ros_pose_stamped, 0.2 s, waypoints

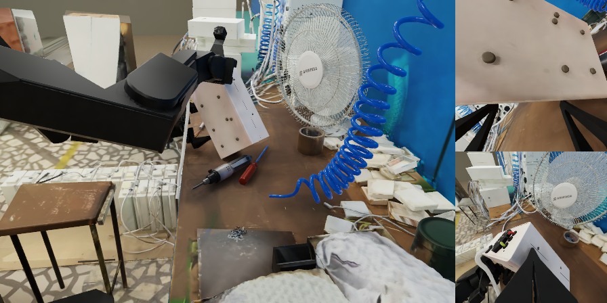R 627 133 277, 66 64 -40, 69 -72 -1, 0. L 604 232 93, 93 -31 19, -7 -67 -74, 99. Camera 277 -739 546, 33 81 -48, 93 -37 0
right_pose: {position: {x: 0.6265, y: 0.1330, z: 0.2769}, orientation: {x: -0.777, y: -0.309, z: -0.507, w: 0.207}}
right_gripper: {position: 0.0000}
left_pose: {position: {x: 0.6038, y: 0.2317, z: 0.0930}, orientation: {x: -0.529, y: 0.353, z: -0.744, w: 0.202}}
left_gripper: {position: 0.0989}

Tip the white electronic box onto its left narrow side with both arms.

right_pose: {position: {x: 0.6242, y: 0.1318, z: 0.2762}, orientation: {x: -0.777, y: -0.315, z: -0.505, w: 0.206}}
left_pose: {position: {x: 0.6057, y: 0.2416, z: 0.0960}, orientation: {x: -0.523, y: 0.366, z: -0.738, w: 0.219}}
left_gripper: {position: 0.0991}
